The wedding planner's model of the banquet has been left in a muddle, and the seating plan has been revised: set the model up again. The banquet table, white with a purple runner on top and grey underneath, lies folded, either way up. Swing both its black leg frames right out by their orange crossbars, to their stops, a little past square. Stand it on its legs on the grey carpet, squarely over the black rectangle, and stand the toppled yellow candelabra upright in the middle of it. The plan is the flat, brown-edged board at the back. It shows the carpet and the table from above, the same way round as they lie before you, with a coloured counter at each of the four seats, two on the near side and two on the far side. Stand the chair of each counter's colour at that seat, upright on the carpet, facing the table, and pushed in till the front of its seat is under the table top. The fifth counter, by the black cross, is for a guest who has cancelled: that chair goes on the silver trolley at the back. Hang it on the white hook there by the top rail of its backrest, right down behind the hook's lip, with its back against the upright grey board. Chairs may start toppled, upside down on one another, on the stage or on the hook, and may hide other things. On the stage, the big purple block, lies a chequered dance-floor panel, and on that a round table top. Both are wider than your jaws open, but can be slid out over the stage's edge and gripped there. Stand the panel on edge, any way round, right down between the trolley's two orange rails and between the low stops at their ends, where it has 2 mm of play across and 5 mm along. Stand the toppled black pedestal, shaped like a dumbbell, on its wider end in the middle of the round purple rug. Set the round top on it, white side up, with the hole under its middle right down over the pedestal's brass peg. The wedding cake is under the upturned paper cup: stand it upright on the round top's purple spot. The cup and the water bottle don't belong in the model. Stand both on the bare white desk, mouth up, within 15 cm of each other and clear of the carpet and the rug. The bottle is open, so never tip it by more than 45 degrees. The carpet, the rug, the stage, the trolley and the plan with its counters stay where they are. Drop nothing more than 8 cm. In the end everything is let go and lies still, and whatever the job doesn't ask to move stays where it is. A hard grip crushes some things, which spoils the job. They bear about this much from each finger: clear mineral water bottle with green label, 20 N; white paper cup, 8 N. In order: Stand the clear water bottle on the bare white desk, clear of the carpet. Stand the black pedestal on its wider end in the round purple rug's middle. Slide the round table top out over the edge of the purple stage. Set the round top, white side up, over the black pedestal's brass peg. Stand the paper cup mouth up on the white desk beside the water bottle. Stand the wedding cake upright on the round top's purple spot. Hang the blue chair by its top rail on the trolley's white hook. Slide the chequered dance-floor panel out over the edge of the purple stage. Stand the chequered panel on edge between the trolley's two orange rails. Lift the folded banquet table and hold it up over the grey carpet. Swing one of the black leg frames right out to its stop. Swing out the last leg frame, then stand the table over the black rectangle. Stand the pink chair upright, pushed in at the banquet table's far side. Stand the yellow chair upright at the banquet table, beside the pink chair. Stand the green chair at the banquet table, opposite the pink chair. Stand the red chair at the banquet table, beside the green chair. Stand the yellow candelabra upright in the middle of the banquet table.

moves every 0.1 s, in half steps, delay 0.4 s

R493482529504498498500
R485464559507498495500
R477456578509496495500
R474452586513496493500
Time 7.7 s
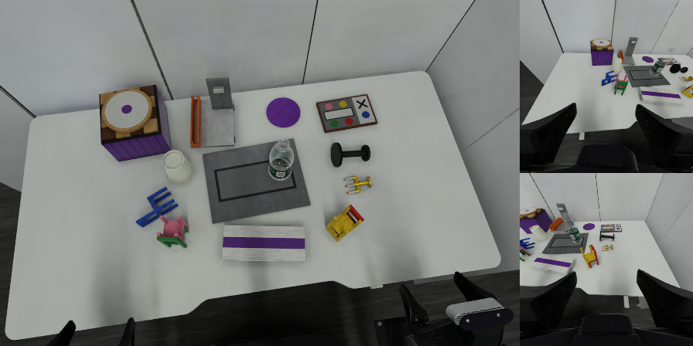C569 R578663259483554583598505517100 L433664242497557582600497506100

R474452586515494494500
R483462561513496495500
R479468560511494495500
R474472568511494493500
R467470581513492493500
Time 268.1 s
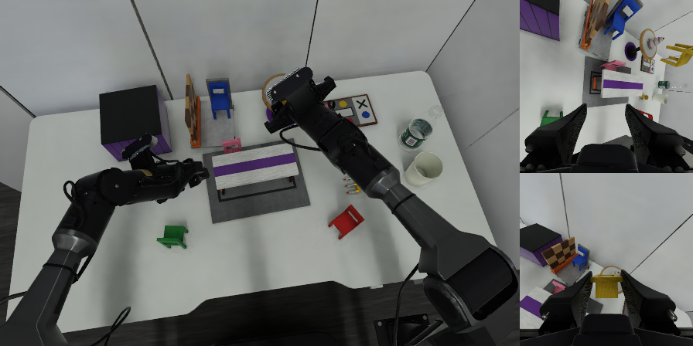C569 R512649354463548579582477552046 L469671310542584535584449521065

R484578500463524504500
R484584496464522502500
R488568497472518501500
R491566493476516499500
R491566491478516498500
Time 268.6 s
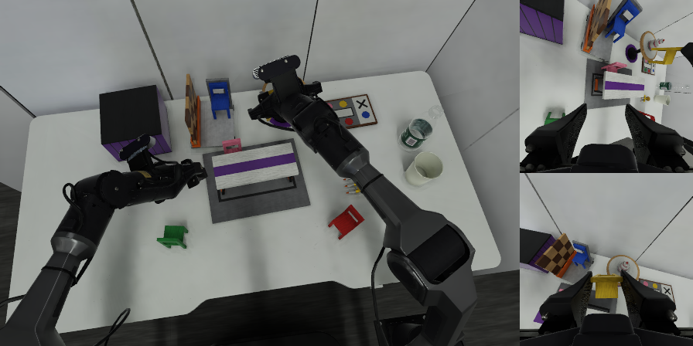C569 R507658359475566571593497536046 L467671310540584537585451521065

R491566489478514498500
R495550491482512498500
R499540488486508498500
R501530488490508499500
R502526486492506499500
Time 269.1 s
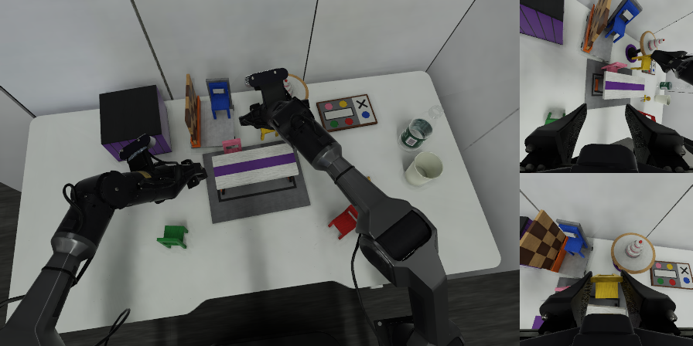C569 R505675358484579559597501525046 L467671310540584537585451520065

R502526486494506499500
R504524486494504499500
R503522490494504499500
R501518492
R501518492496504500500
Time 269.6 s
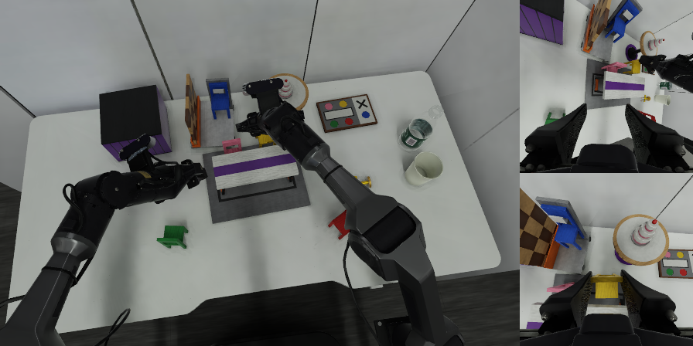C569 R504684356487584552598502520046 L467671310540584537585451520065

R501518492
R501514494496504498500
R501508494
R502502496
R504496498
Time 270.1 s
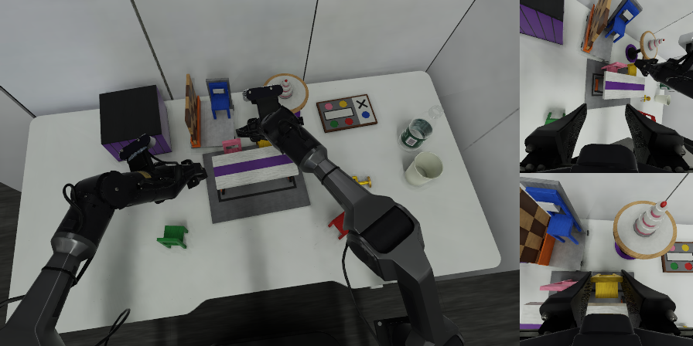C569 R504688354489586550598502518046 L467671310540584537585451520065

R504492500
R504492500
R504492500
R502492500
R502492502
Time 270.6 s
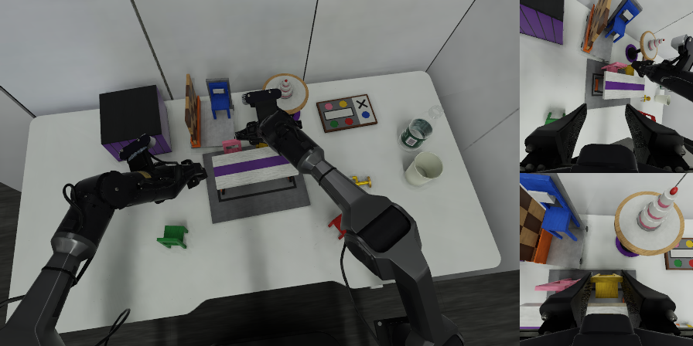C569 R504690353490587548598502517046 L467671310540584537585451520065

R500494502
R500494502
R500496500
R500496500
hold
